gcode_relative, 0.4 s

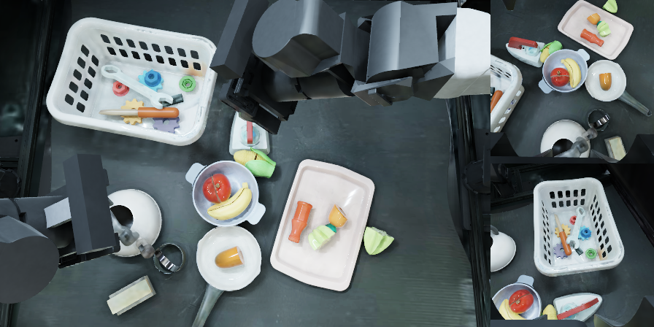R 92 -22 200, 24 66 -71, 94 -34 1, 56. L -84 183 200, 14 -56 -82, -97 -23 -1, 46. Camera -118 -10 718, 21 0 -98, -2 -100 -1

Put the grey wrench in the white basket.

T1 G91 G1 X-0.2 Y-0.4 Z-0.4 A0.0 B0.0 C0.0 S56.2
T2 G91 G1 X0.0 Y0.0 Z0.0 A0.0 B0.0 C0.0 S45.4
